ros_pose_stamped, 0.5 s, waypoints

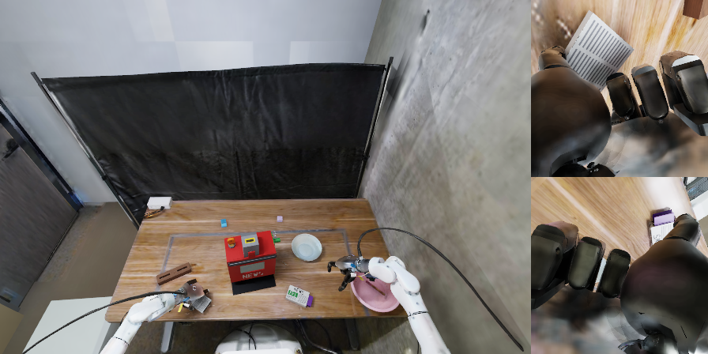R 384 -367 199, -26 30 -92, -96 -18 21, 85, tips -8 -110 247, -8 -211 247, 13 -140 144, 30 -147 140, 45 -146 122. L 388 289 36, 10 14 -99, 83 -56 1, 65, tips -48 121 241, -49 200 242, -17 145 148, 0 151 137, 18 158 128. Camera -85 -9 1340, 71 -4 -71, -5 -100 1
right_pose: {position: {x: 0.3838, y: -0.3670, z: 0.1991}, orientation: {x: -0.744, y: 0.638, z: 0.199, w: 0.030}}
right_gripper: {position: 0.0851}
right_thumb: {thumb_x: -0.0080, thumb_y: -0.1099, thumb_z: 0.2467}
right_index: {index_x: -0.0079, index_y: -0.2110, index_z: 0.2473}
right_middle: {middle_x: 0.0128, middle_y: -0.1397, middle_z: 0.1441}
right_ring: {ring_x: 0.0296, ring_y: -0.1470, ring_z: 0.1396}
right_little: {little_x: 0.0451, little_y: -0.1461, little_z: 0.1223}
left_pose: {position: {x: 0.3882, y: 0.2892, z: 0.0361}, orientation: {x: -0.880, y: -0.467, z: -0.077, w: 0.037}}
left_gripper: {position: 0.0652}
left_thumb: {thumb_x: -0.0477, thumb_y: 0.1215, thumb_z: 0.2412}
left_index: {index_x: -0.0490, index_y: 0.1998, index_z: 0.2418}
left_middle: {middle_x: -0.0167, middle_y: 0.1448, middle_z: 0.1484}
left_ring: {ring_x: -0.0001, ring_y: 0.1512, ring_z: 0.1374}
left_little: {little_x: 0.0182, little_y: 0.1580, little_z: 0.1278}

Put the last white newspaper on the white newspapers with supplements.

right_pose: {position: {x: 0.3840, y: -0.3668, z: 0.1991}, orientation: {x: -0.743, y: 0.638, z: 0.199, w: 0.031}}
right_gripper: {position: 0.0873}
right_thumb: {thumb_x: -0.0079, thumb_y: -0.1101, thumb_z: 0.2468}
right_index: {index_x: -0.0078, index_y: -0.2106, index_z: 0.2473}
left_pose: {position: {x: 0.3797, y: 0.2420, z: 0.0770}, orientation: {x: -0.878, y: -0.469, z: -0.086, w: 0.030}}
left_gripper: {position: 0.0218}
left_thumb: {thumb_x: -0.0478, thumb_y: 0.1214, thumb_z: 0.2412}
